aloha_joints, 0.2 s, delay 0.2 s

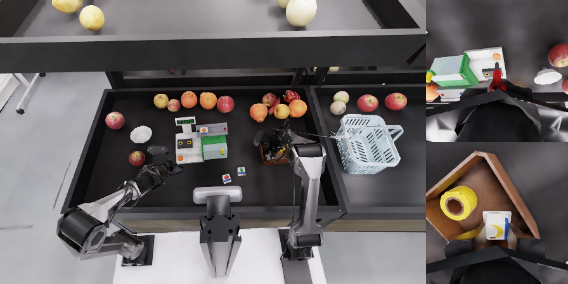R joints 2 129 -79 -1 36 -56, 435 -283 48, 17 -1 -99, -84 52 -15, 30. L joints -32 80 -36 43 22 -61, 304 180 205, 62 -7 -78, 10 100 -2, 12. Camera -160 -4 1084, 54 0 -84, -3 -100 -2
[-0.550, 1.402, -0.634, 0.745, 0.385, -1.071, 0.14, 0.037, 2.256, -1.384, -0.011, 0.636, -0.974, 0.35]

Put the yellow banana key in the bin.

[-0.550, 1.402, -0.634, 0.745, 0.385, -1.071, 0.00, 0.039, 2.265, -1.382, -0.012, 0.611, -0.980, 0.30]
